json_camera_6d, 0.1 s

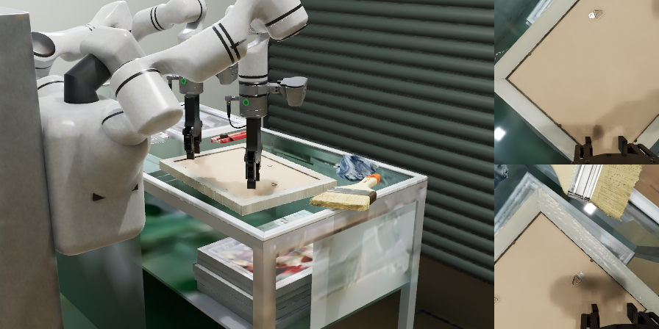R 13 30 1297, 0 94 33, -18 33 -93, 42. L -129 -32 1483, 0 95 32, -21 32 -93, 41. Camera 494, 0 -95 -32
{"right": {"position": [0.013, 0.030, 1.297], "rotation": [0.983, 0.059, -0.171, -0.181, 0.325, -0.928], "gripper": 0.042}, "left": {"position": [-0.129, -0.032, 1.483], "rotation": [0.978, 0.070, -0.196, -0.209, 0.316, -0.925], "gripper": 0.041}}

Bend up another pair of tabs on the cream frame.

{"right": {"position": [0.030, 0.030, 1.296], "rotation": [0.999, 0.012, -0.031, -0.033, 0.330, -0.943], "gripper": 0.042}, "left": {"position": [-0.123, -0.038, 1.498], "rotation": [0.999, 0.007, -0.036, -0.036, 0.320, -0.947], "gripper": 0.042}}
